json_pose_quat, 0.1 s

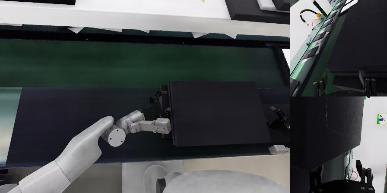R 292 -466 104, 87 38 -33, 31 11 94, 71. L 345 39 156, 51 -82 -25, -77 -31 -56, 70. Camera 157 198 753, 33 -12 -94, -5 -99 11
{"right": {"position": [0.292, -0.466, 0.104], "rotation": [0.313, 0.454, 0.677, 0.487], "gripper": 0.071}, "left": {"position": [0.345, 0.039, 0.156], "rotation": [0.121, 0.540, -0.576, 0.602], "gripper": 0.070}}

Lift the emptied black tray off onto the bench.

{"right": {"position": [0.291, -0.480, 0.120], "rotation": [0.305, 0.516, 0.666, 0.443]}, "left": {"position": [0.339, 0.031, 0.157], "rotation": [0.160, 0.593, -0.543, 0.573]}}
